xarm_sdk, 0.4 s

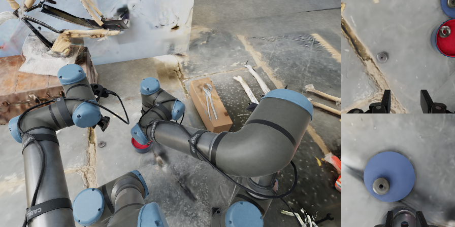R 407 104 105, 0 0 -100, -64 -76 0, 32. L 302 312 247, 0 0 -100, -21 -98 0, 42. Camera -101 -17 987, 56 3 -83, 8 -100 1
right.set_servo_cartesian([407.4, 103.9, 104.8, -179.9, 0.0, -40.1])
right.set_gripper_position(312)
left.set_servo_cartesian([301.6, 312.0, 247.3, 180.0, -0.2, -12.0])
left.set_gripper_position(406)

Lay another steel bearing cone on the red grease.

right.set_servo_cartesian([368.0, 127.9, 99.7, -180.0, -0.1, -14.9])
right.set_gripper_position(162)
left.set_servo_cartesian([301.7, 312.0, 247.4, 180.0, -0.2, -12.0])
left.set_gripper_position(395)
